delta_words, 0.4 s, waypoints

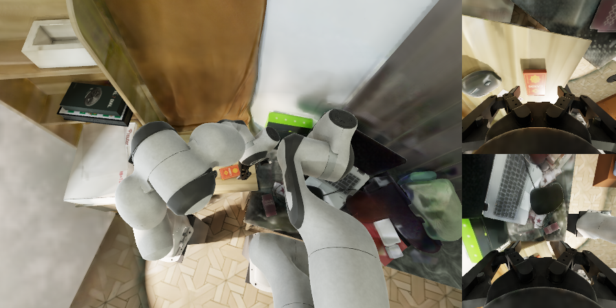R 272 768 268, -2 100 -4, -27 -4 -96, 85. L 33 997 333, -40 91 -13, 25 -3 -97, 85. Camera 1055, 1 92 39, 100 -1 0

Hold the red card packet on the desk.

L left 1 down 1 away 6 tipaway 1 ccw 1 tipleft 1
